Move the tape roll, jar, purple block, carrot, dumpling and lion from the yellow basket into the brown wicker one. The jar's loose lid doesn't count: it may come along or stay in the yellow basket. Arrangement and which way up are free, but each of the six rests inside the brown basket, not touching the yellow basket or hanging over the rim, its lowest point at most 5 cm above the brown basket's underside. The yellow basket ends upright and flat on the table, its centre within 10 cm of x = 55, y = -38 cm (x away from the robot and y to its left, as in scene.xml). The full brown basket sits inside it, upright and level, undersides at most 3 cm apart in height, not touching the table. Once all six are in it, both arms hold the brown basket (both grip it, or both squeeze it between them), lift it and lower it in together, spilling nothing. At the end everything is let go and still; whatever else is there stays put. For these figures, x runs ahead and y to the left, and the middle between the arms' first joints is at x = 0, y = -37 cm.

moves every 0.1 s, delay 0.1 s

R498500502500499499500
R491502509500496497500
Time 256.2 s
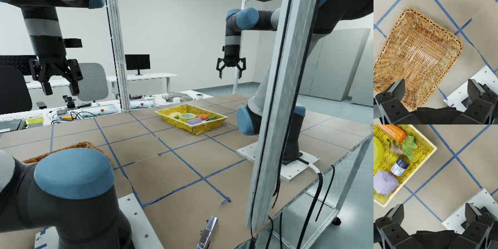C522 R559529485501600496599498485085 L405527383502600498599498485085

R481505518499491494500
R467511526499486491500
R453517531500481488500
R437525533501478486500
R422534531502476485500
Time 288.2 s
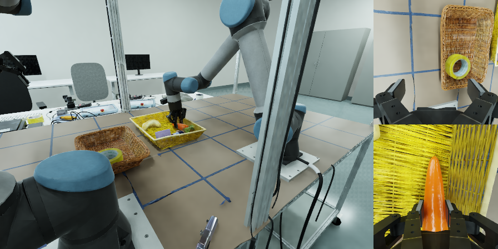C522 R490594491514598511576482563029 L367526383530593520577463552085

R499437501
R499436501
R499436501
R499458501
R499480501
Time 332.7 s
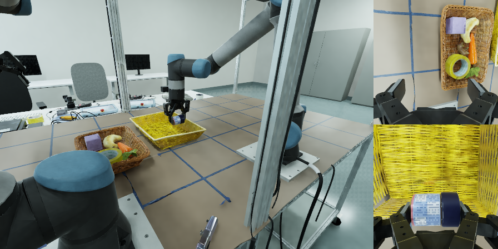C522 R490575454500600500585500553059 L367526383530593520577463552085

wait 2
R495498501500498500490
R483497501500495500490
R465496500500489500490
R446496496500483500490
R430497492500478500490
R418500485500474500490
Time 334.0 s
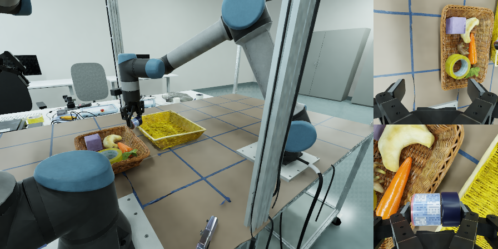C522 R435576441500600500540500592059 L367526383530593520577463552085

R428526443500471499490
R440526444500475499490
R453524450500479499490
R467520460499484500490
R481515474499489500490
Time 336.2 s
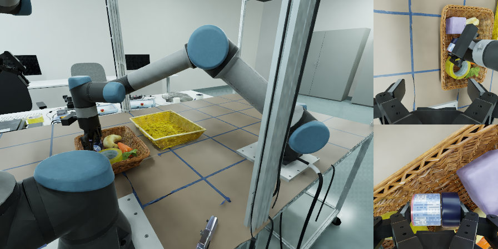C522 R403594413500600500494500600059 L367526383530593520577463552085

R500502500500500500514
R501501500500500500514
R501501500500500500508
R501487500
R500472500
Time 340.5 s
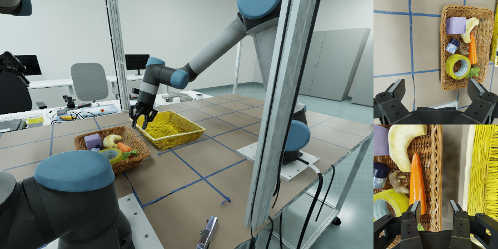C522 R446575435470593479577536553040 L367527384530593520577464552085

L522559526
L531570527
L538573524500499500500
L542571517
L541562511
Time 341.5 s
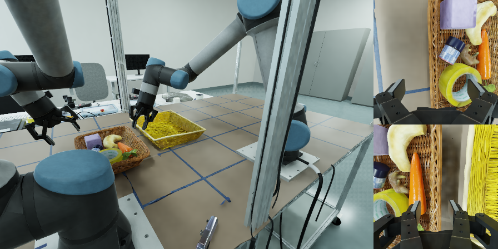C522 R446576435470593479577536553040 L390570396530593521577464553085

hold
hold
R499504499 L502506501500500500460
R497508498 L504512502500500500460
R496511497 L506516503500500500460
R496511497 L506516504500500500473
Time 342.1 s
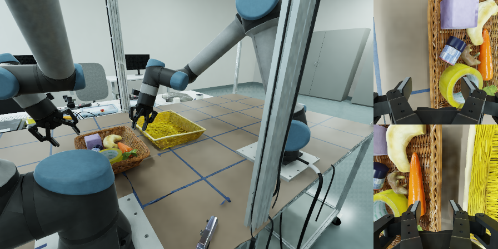C522 R446578434470593479577536553040 L391572396530593521577464553060

R496510497 L506516504500500500488
R497510497 L505517503
R497510496 L505516503
R497510496 L505516503
R496510496 L506516503
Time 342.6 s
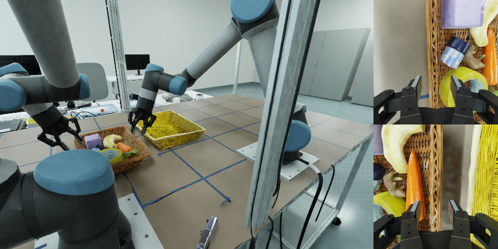C522 R444582434470593479577536553040 L393579398530593521577463553041

R496511497 L506517503
R496511497 L506517503
R496510497 L505517503
R496510496 L505517502
R496509497 L505516502
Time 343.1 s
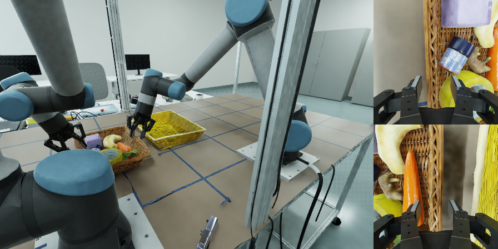C522 R443587432470593479577536553040 L395586399530593521577463553041

R496506497500500500482 L504511502499500500482
R497503498500500500482 L503506501499500500482
R497501499500500500477 L501503500500500500475
R498501499500500501492 L501502500500500500490
R498499499500500501486 L501502500500500500485
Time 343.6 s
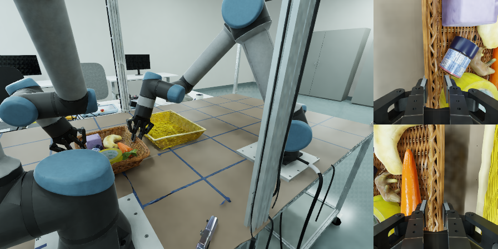C522 R442590432470593479577536553018 L396589400530593521577464553018

R499500499500500500492 L501501500500500500493
R500500500500500499486 L500501500500500500487
R501500500500500499490 L499500499500500500490
R501499500500500500490 L499500499500500500490
R501499500500500500490 L499499499500500500490
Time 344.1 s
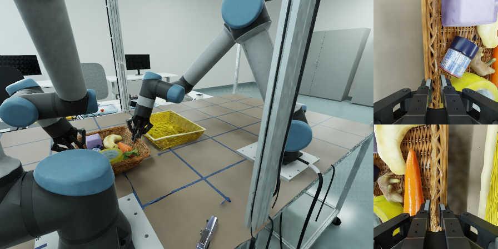C522 R441590431470593479576537553011 L397589400530593521577463553011

R501494501 L500494500
R502489502 L501489501
R507472509 L506472508
R512457515 L510459515
R519445525 L517446525
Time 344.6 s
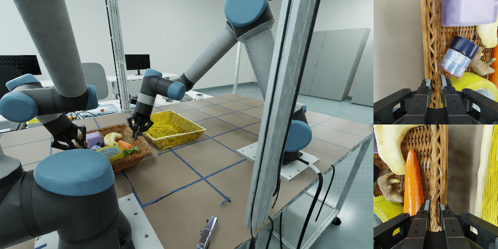C522 R443584433470593478576537553011 L398584401531593520576463553011

R523444529 L520445529
R516463521 L514463522
R507482510 L505482510
R500498501 L498497501
R500498501 L498498501
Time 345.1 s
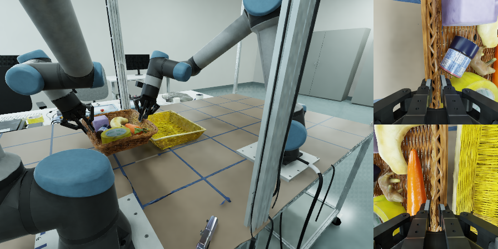C522 R449569440470593478576537553011 L405569409531593520576463553011

R500498501 L498498501
R500498501 L498498501
R500498501 L498498501
R500498501 L498498501
R513484516 L511484517
R525471531501501500490 L523471533
R536460544 L533460545500501501490
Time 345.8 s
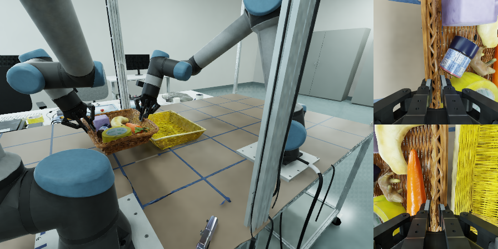C522 R451566443470593479576537553011 L407566412531593520576463553010

R536461543 L533461545
R527476532 L525475534
R518491521500501500490 L515490523
R511502512 L508502514
R511502513 L509502515
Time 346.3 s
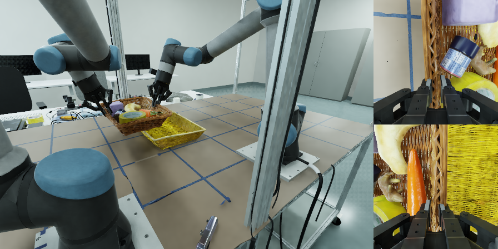C522 R463556458469593479577537552011 L418556427530593519577464552010

R511502513 L509502515
R511502513 L509502515
R512501513 L509502514501501500490
R510501510 L507501512
R510501510 L507501512
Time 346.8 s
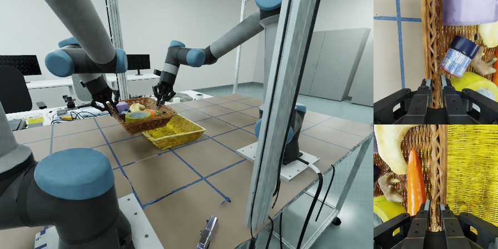C522 R468558463469593479577537552011 L423558432531593520577464552010

R510502511 L507501513
R511502513 L509502515
R511502513 L509502515
R512502513 L509502514
R512502513 L509502515
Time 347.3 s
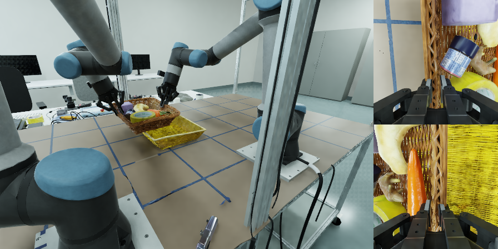C522 R472560468469593479577537552011 L427560437531593519578464552010

R512502512501501500490 L509502515
R510502510 L507502512
R510502510 L507501512
R510502511 L508502512
R511502513 L509502515
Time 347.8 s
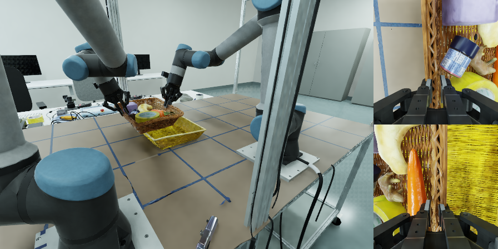C522 R476561473469593480577537551011 L431561442531593519578464552010

R512502513 L509503515
R512502513 L509502515
R512502513 L509502515
R511502513 L509502515
R509502510 L507502512
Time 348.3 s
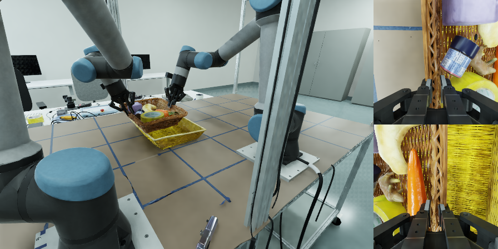C522 R481563478469593480577537551011 L435563448531593519578464551010

R510502510 L507502512501501500490
R510503510500501499490 L507502512
R512503513 L509502515
R512504513 L509502515
R512504513 L509502515
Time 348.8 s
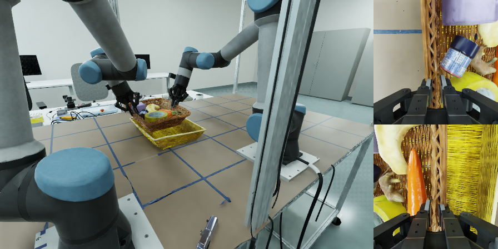C522 R485564483469593480578537551010 L439565453531593519578463551010

R512504513 L509503515
R512504513 L509503514
R510504510 L507502512
R508507509 L506504510
R508510508 L505508510
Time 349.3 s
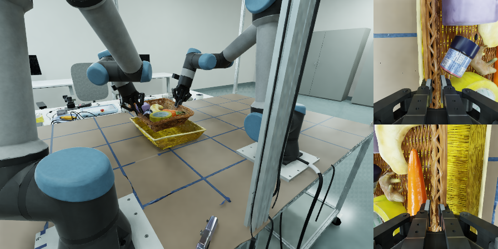C522 R489566488469593480578537551010 L443567458531593519578463550010

R509513509 L506510511
R509513509 L506511511
R509513510 L506510511
R509513510 L506511511
R508511509 L505509510
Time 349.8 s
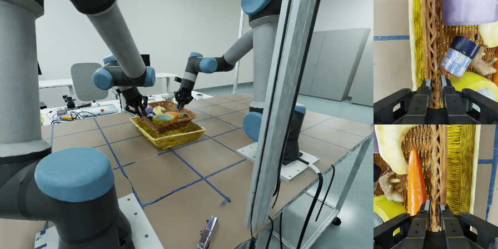C522 R492571492469593480578537551010 L446572462531593519578463550010

R506512506 L503511508
R504514504 L502512506
R504517503 L501515505
R504517503 L501515505
R504517503 L501515505
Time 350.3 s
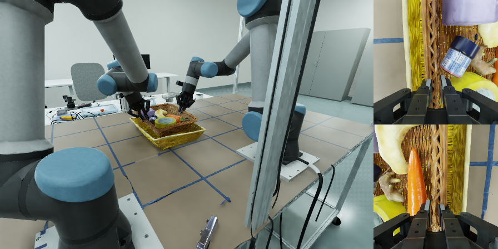C522 R494577494469593480578537551010 L448578464531593520578463550010

R504517503 L502515504
R503517502 L501516503
R502517501 L500516502
R501516500 L499514501
R501512499 L499510500
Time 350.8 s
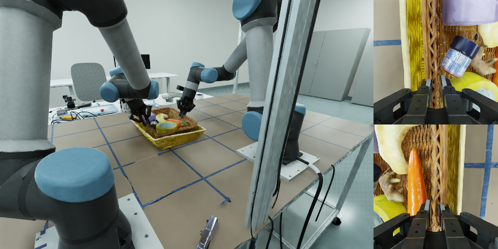C522 R495584495469593480578537551010 L449585465531593520578463550010

R502507499 L499506500
R502503499500501500514 L499502501500500500514
R501501500500501500512 L499501501500500500512
R501500500500501500512 L499500500500500500512
L498500500
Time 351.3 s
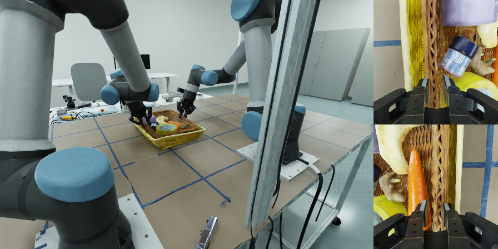C522 R495587495469593480578537550022 L449587465531593520578463550021

R508479504 L492479495
R514458509 L485459491
R519440513500500500518 L481441488500500500518
R518439514500500500518 L480440489500500500518
R518438514501500500540 L480438489501500500540
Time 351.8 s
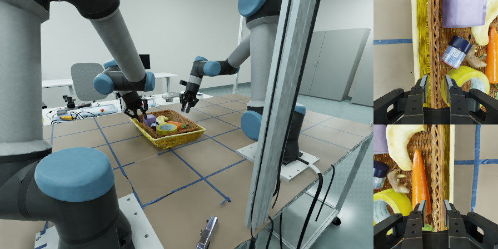C522 R500573497469593480579537549031 L444574462531593519578464551030

R518439515501500500540 L480438489501500500540
R512459510501500500540 L488459493501500500540
R505480505501500501530 L495480497500500500533
R500497501501500501518 L500497500501500500521
R499497501501500501505 L500498501501501500509
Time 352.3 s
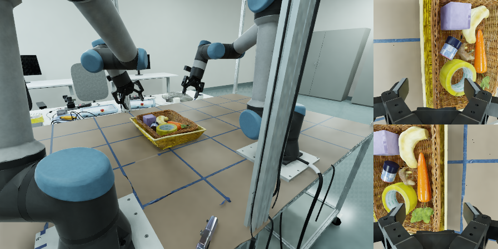C522 R506556501469593480579537550082 L438556459531593519578464551080

R499497501 L500498501
R499497501 L500498501
R499498501
hold
hold
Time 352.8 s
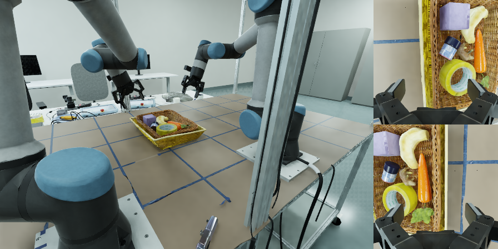C522 R505556502469593480579537550085 L438556459531593520579463550085

hold
hold
hold
hold
hold
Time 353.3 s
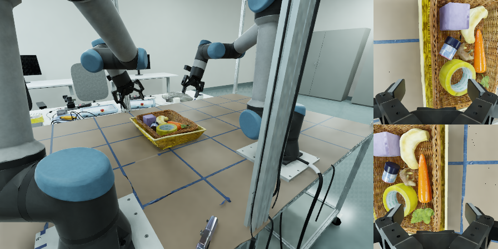C522 R505556502469593480579537550085 L438556459531593520579463550085

hold
hold
hold
hold
hold
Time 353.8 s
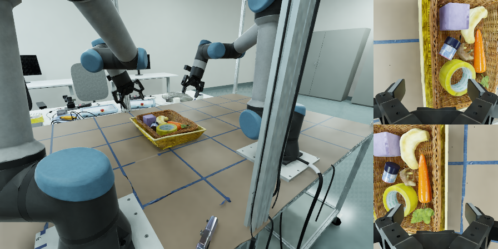C522 R505555502469593480579537550085 L438556459531593520579463550085

done
